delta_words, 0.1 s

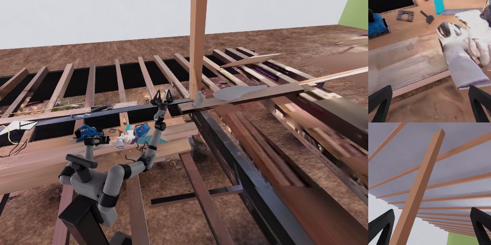R -142 626 1234, 7 -81 59, 83 -28 -49, 89. L -694 1117 1289, 6 60 79, 100 -1 -7, 89. Base. Camera 1321, 0 59 81, 100 0 0

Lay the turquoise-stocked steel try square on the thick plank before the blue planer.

R tipaway 0 L right 0 B509505498
